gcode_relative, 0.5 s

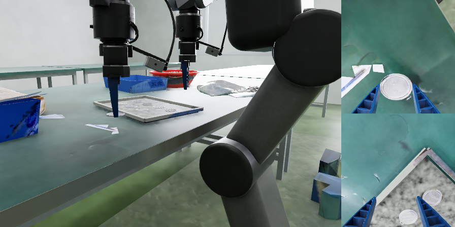R 255 -89 85, 1 0 -100, -49 87 0, 55. L 212 271 66, 0 1 -100, -78 63 0, 41. Camera -237 657 191, 58 -78 -23, -80 -60 0

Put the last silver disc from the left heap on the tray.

T1 G91 G1 X-1.3 Y-69.7 Z13.4 A-0.2 B0.2 C-2.5 S55.8
T2 G91 G1 X20.0 Y-75.7 Z0.6 A-0.1 B-0.2 C-39.6 S34.9
